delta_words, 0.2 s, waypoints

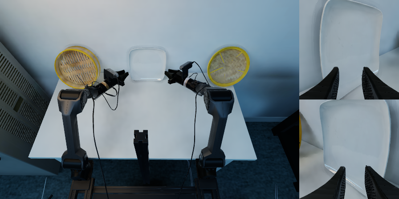R 100 768 708, -70 17 70, 72 19 67, 24. L -161 775 710, 70 5 71, 71 -16 -69, 28. Camera 920, -1 83 55, 100 1 0

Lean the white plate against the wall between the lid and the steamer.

done
